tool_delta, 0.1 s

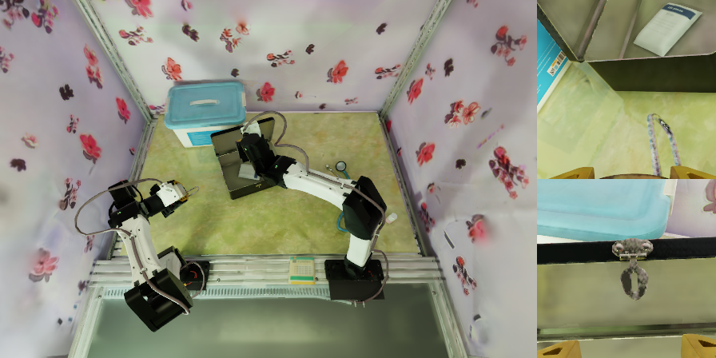R -72 702 562, -32 37 87, 94 -2 35, 40. L -291 765 394, 55 46 69, 55 43 -72, 29. Camera 950, 0 87 50, 100 0 0

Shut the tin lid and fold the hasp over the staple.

R505499516499501501495 L500500500500500500490
